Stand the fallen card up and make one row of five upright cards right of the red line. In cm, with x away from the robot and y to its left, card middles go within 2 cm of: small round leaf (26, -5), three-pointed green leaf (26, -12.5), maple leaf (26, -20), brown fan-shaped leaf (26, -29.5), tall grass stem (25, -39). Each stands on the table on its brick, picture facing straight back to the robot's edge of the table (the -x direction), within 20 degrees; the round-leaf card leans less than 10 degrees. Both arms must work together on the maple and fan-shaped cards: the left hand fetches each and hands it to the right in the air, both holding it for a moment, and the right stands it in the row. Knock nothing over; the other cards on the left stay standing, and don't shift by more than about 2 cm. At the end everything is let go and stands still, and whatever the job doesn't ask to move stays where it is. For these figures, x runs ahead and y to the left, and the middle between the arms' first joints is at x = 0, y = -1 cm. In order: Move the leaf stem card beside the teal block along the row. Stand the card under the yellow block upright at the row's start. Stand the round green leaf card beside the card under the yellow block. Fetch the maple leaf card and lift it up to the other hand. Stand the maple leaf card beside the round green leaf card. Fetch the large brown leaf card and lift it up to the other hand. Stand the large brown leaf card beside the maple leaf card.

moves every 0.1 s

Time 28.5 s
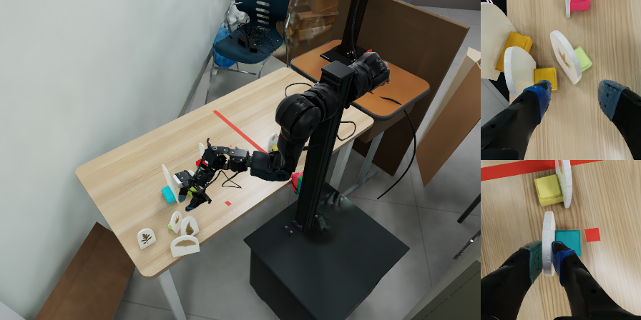C548 R554743513444577470451499587005e624673510 L453740413446573457443506582041e533701426

R500499502
R500499502
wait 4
R501503500 L498499500502496498500
R501506500 L497499500504491496500
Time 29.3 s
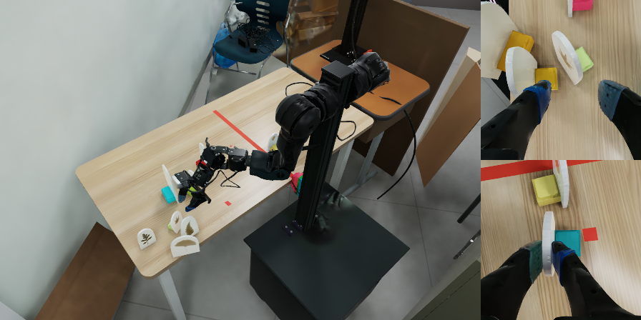C548 R554743514443577471452498588005e624673511 L452739412449574456440506580041e531700429

R501508499 L493497502508483492494e471487540
R500508497 L492498504511477489494
R499505497500500500517e496497505 L492498508512481492495
R500503497500500499517e496496505 L494499507509487494500
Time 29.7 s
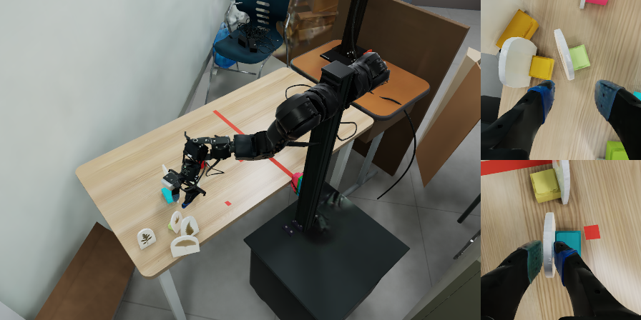C548 R554746513443577471452498588014e623673511 L450738414470584454423507563035e519694443

R500500498499499500512 L498500500504493497500e484486514
L499501502503497499500
R503495502
R507491504
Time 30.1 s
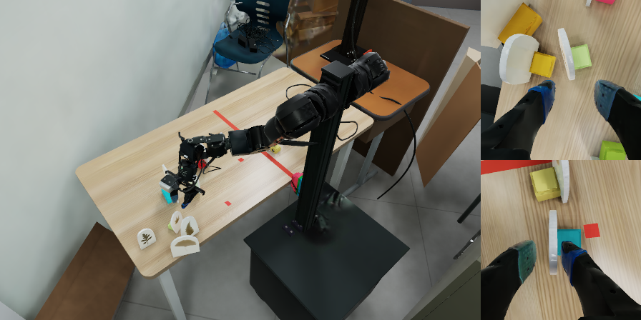C548 R555745514443577471452498588020e624672512 L449738414473586456420506559035e516691446

R510478508500502500500
R510466509500503501500 Le498494509
R486456510501510503500 Le497493510
R461453507501517505500 L500501503
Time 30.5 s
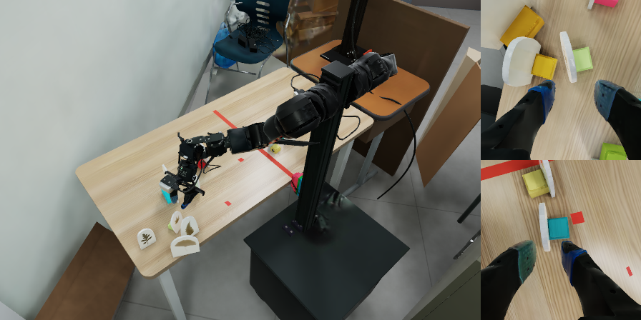C548 R555733519440577479464498593020e628665512 L449738413474585455419506559035e515689448

R446449503501518508500 L500501502
R448451503502518507500
R447451503502519507500
R447450502501519507500
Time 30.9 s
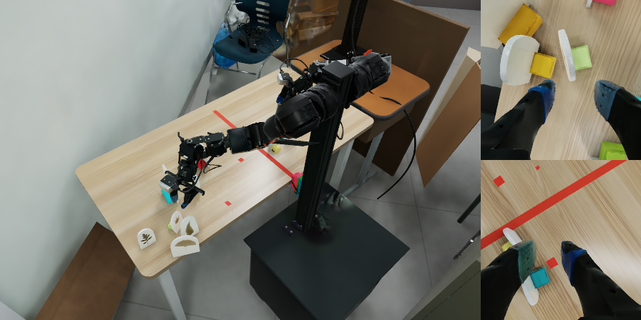C548 R535715522432573501494493600020e623667514 L449738413474586455420506559035e515689448

R446450501499520508500
R446451500497521508500
R453463493490520508500
R459474489484519509500
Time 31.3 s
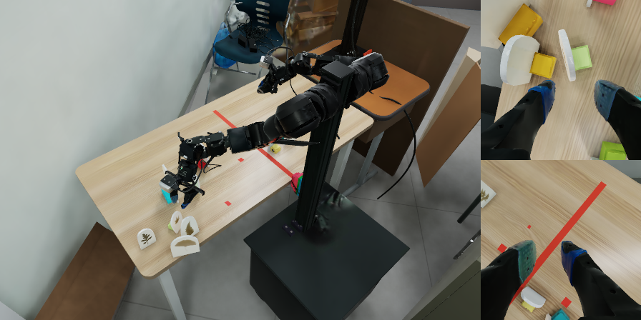C548 R515699523428567517525503597020e608673517 L449738413474586455420506559035e515689448

R471490487479517507500
R478499486476515507500 Le499497504
R484506485474514507500 Le499497504
R488511482473512507500
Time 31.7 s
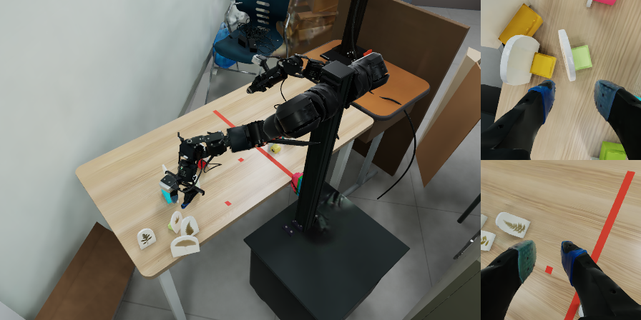C548 R507698517424564511543536583020e599680513 L449738413474586455420506559035e515688449

R491514482473512507506e493531471
R491514483473512507506e492533465
R490516482473512507505
R488517483473512506500
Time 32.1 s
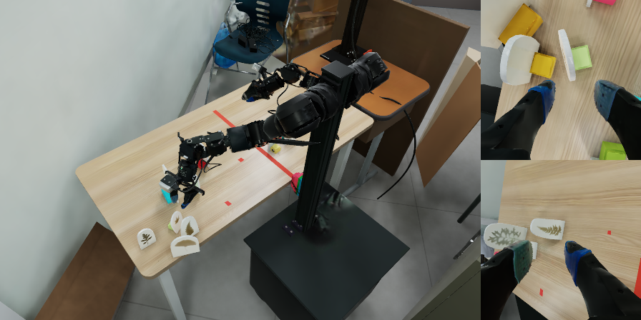C548 R502703511419558501549567556027e596691502 L449738413474586455420506559035e515688449

R484517488482508504500
R481517494490504502500e481512474
R488510497496502501500e486508482
R496505497497501500500
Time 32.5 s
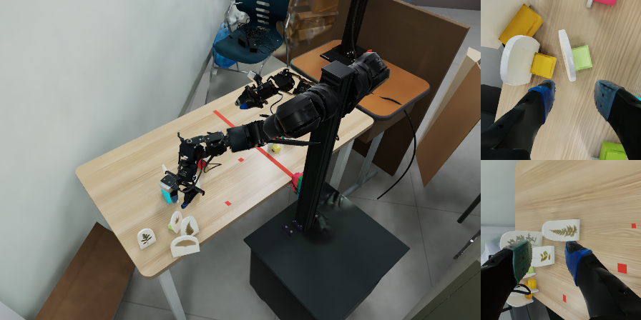C548 R497707508417556499550575544027e591695494 L449738413474586455420506559035e515688449

hold
hold
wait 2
L498505497
L496511494
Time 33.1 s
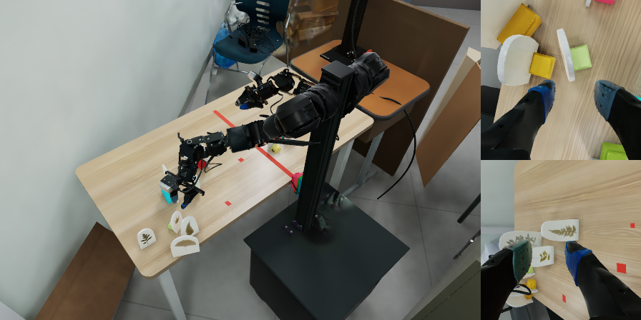C548 R497707508417556499550575544027e591695494 L449740414473586456420506560035e514688449

L495518490
L494521484
L496518486
L498512490
